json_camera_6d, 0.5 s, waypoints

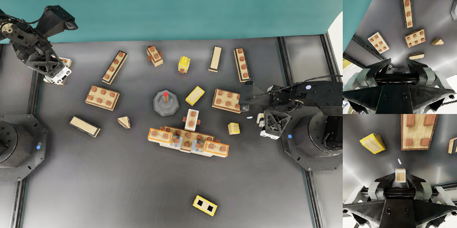R 299 15 719, -1 30 95, 27 -92 29, 30. L -320 -115 616, -1 27 96, 78 61 -17, 50. Camera 704, 1 -29 -96
{"right": {"position": [0.299, 0.015, 0.719], "rotation": [-0.962, -0.265, 0.070, 0.274, -0.917, 0.291], "gripper": 0.030}, "left": {"position": [-0.320, -0.115, 0.616], "rotation": [0.628, -0.747, 0.218, 0.778, 0.605, -0.168], "gripper": 0.050}}

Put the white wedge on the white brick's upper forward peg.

{"right": {"position": [0.279, 0.003, 0.685], "rotation": [-0.904, -0.411, 0.117, 0.427, -0.854, 0.296], "gripper": 0.000}, "left": {"position": [-0.319, -0.115, 0.616], "rotation": [0.627, -0.749, 0.214, 0.779, 0.604, -0.166], "gripper": 0.050}}
